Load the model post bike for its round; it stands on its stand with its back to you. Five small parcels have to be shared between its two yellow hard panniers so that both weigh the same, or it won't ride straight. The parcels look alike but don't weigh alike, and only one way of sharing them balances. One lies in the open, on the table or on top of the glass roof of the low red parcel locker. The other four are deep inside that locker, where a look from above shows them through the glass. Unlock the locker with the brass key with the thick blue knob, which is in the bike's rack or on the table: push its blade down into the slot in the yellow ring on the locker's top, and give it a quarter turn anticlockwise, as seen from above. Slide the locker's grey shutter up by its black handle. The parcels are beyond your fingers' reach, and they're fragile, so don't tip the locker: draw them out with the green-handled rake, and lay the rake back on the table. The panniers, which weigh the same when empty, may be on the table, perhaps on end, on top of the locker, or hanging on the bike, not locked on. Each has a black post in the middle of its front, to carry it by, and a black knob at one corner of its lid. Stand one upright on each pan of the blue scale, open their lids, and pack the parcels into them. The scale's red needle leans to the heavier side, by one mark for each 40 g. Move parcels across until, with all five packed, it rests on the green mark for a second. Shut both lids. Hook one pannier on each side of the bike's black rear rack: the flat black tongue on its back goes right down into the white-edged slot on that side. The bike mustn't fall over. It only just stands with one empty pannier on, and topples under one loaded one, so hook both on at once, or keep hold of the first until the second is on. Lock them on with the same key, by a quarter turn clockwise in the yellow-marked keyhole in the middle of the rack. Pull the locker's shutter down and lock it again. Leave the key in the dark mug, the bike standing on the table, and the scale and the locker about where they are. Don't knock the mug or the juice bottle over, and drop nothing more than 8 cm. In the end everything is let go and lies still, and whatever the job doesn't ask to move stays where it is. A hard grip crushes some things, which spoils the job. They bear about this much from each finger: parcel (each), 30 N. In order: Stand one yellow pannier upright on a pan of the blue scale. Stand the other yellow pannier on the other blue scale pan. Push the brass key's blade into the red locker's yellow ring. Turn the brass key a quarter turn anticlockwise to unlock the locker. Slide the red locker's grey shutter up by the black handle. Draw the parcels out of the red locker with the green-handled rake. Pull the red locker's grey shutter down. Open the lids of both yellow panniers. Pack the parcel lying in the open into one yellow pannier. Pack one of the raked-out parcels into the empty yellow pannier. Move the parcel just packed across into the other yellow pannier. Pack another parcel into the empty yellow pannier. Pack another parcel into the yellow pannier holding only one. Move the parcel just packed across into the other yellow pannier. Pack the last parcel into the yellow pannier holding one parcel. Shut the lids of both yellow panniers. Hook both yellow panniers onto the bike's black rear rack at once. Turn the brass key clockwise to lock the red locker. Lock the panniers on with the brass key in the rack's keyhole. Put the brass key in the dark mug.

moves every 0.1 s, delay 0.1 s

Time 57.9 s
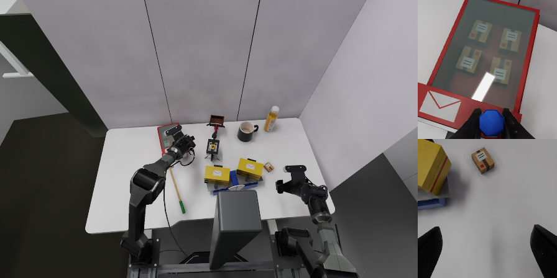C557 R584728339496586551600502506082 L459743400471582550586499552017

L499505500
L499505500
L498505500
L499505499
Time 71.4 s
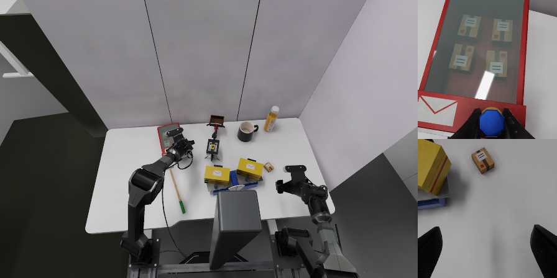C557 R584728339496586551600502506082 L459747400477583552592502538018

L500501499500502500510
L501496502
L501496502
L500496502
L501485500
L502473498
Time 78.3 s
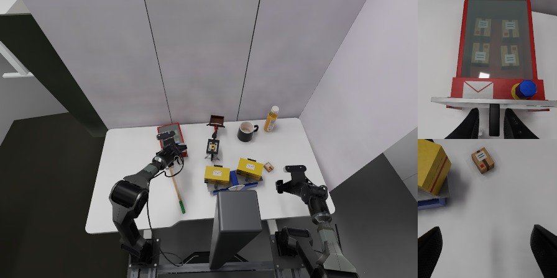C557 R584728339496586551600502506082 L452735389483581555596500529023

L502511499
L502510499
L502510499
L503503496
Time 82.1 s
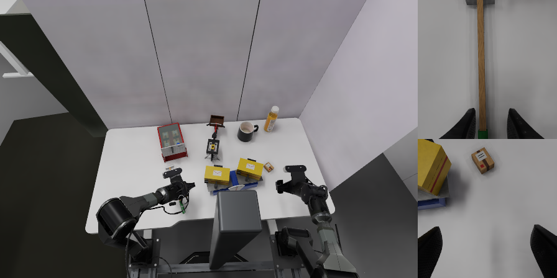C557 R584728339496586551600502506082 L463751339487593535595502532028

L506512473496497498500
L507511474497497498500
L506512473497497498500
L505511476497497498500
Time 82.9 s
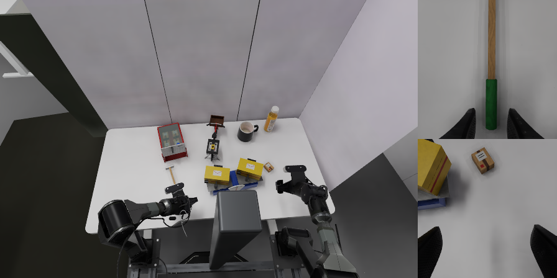C557 R584728339496586551600502506082 L466756325487595529594502535028

L503506490499499498500
L503506491
L503506492498499499500
L503505492
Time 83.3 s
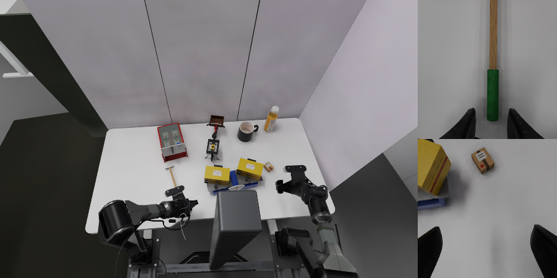C557 R584728339496586551600502506082 L467757322488595528594502534028

L503505492
L502505495
L501504497
L501504499
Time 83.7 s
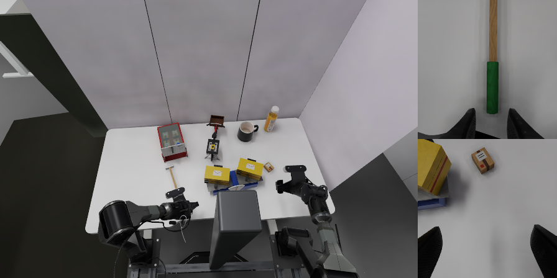C557 R584728339496586551600502506082 L467758320489595528594501535028

L501504499
L501503499
L501503499
L500503499
L500503499
L500502499
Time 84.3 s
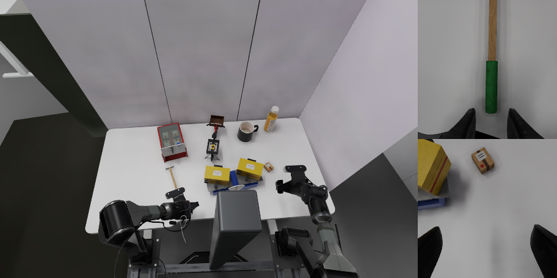C557 R584728339496586551600502506082 L468758320489595528593501536028

hold
hold
hold
L499507501
L499514502
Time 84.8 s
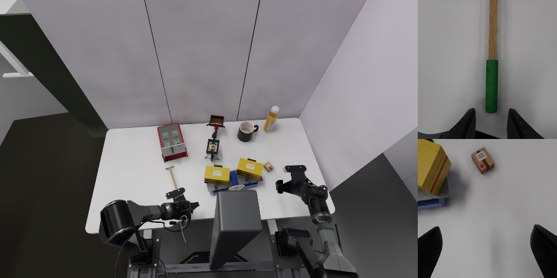C557 R584728339496586551600502506082 L467759320488596527593501536028

L499519503
L499521505
L499520505
L498519505
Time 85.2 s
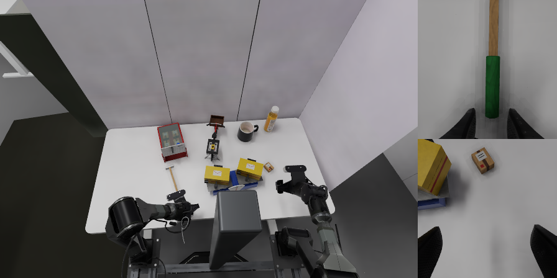C557 R584728339496586551600502506082 L467766320488596526593501535028

L499512505
L500505504
L499501504
L499500503
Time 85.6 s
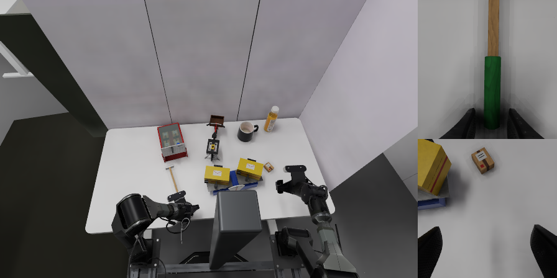C557 R584728339496586551600502506082 L468769320489596527593501535028

L498500503
L499500503
L499500502500500500472
L499500501500500500472
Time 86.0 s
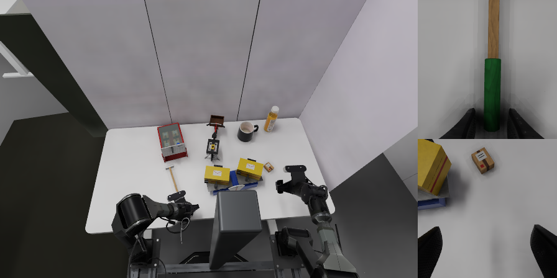C557 R584728339496586551600502506082 L467769321489596527593501536015

L500500501500500500485
L500500500500500500488
L500500500500501500488
L500500500500500500488
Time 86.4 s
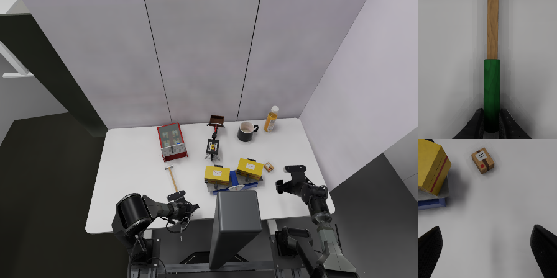C557 R584728339496586551600502506082 L467769321489596527593501536013

L500489500
L501479501
L510471511499504499490
L520467521498506498490
L521474520498507498490
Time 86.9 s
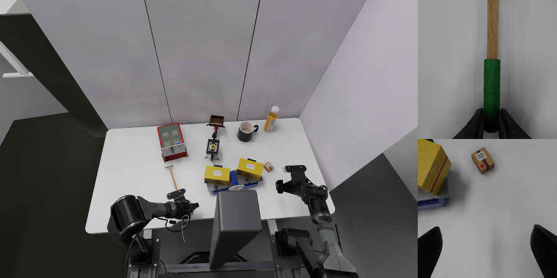C557 R584728339496586551600502506082 L469763323490596526594501533013

L515482514498505499490
L509488508
L508490508499501499490
L508490507500501499490
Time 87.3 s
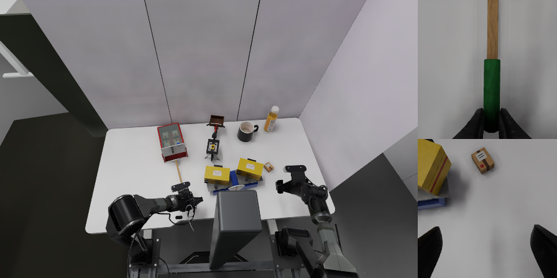C557 R584728339496586551600502506082 L472760327491597524596501528013

L508492506500502499490
L505494504
L504495503
L503496502
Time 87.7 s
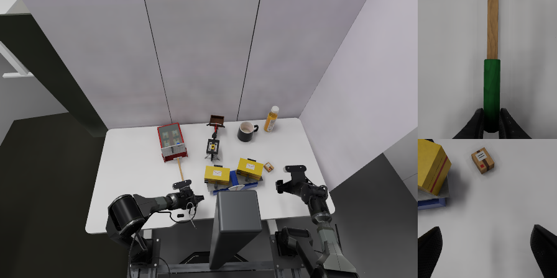C557 R584728339496586551600502506082 L473759328492597524596501526013

L503496502
L503496502
L503496502
L502497501
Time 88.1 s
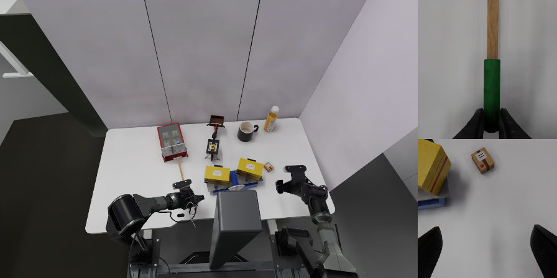C557 R584728339496586551600502506082 L474758329493597524596501526013

L501498501
hold
hold
hold
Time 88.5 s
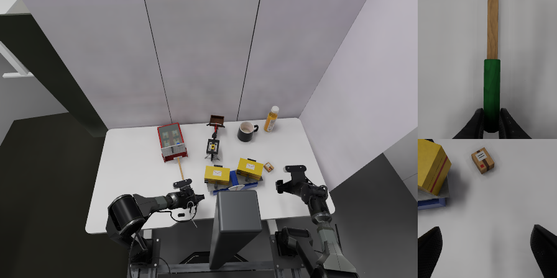C557 R584728339496586551600502506082 L474758329492597524596501527013

hold
L499499509
L497499517
L496500526
L494501530
L493502536
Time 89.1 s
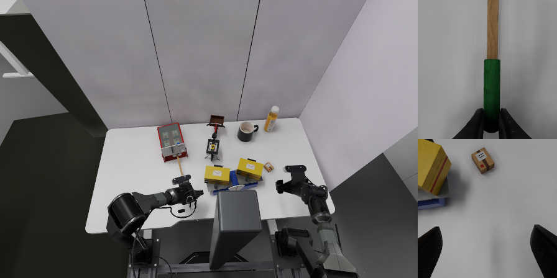C557 R584728339496586551600502506082 L472757336492597524596501528013

L493501540
L497501529
L497501529
L496501533
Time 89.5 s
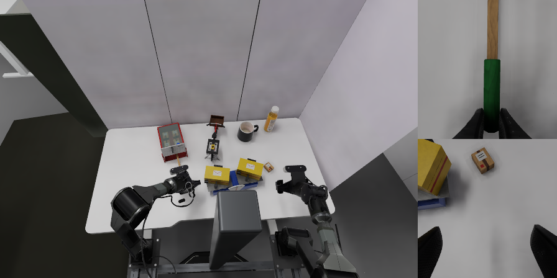C557 R584728339496586551600502506082 L470757347492597524596501528013

L496501529
L495501532
L494501535
L496501529
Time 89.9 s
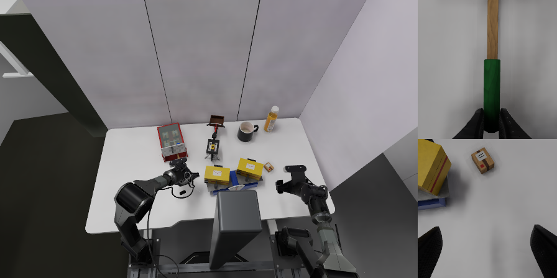C557 R584728339496586551600502506082 L468757358493597524596501527013

L494501532
L493501535
L495501529
L494501530
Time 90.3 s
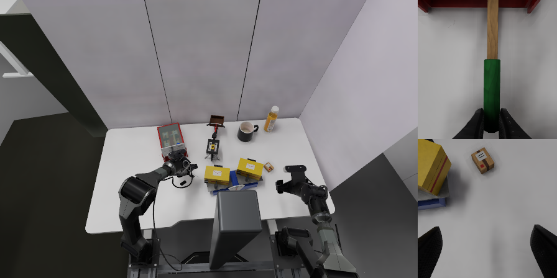C557 R584728339496586551600502506082 L465757369493597524596501527013

L494501533
L494501532
L494501528
L497502516
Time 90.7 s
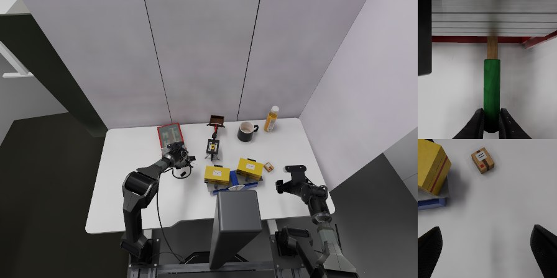C557 R584728339496586551600502506082 L462757379493597523596501527013

L499502507
L500501502498500499490
L501500502496500498490
L501500502494500498490
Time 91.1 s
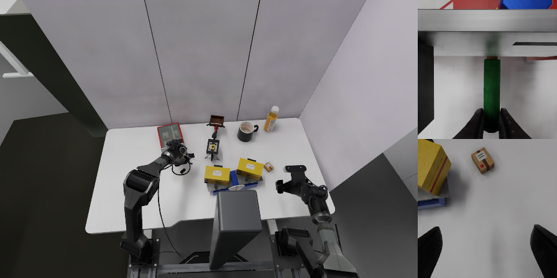C557 R584728339496586551600502506082 L462757381493597521596501527013

L501500502494500498490
L500500501496500499490
hold
L503501492
